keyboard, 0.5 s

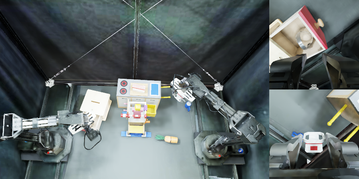R 273 1036 461, -3 100 7, -67 -7 74, 47. L -272 1095 324, -17 97 17, -74 -1 -67, 29. Camera 1245, 2 90 44, 100 -2 0

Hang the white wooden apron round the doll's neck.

R> d1 r15 w3 i3 q18 l9 x45 L> a2 w21 k4 q18 l6 x1
